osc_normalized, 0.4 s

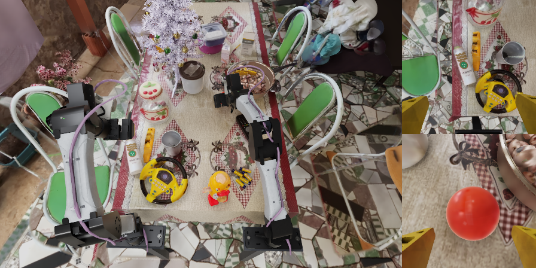R 622 -106 55, 61 14 -78, 22 -97 0, 87. L 269 296 311, 46 -1 -89, 3 -100 2, 94. Camera -138 -4 945, 53 2 -85, 2 -100 -1

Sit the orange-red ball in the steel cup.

[0.053, 0.013, -0.059, 0.003, -0.007, 0.003, -0.86, 0.000, 0.000, 0.000, 0.000, 0.000, 0.000, -1.00]
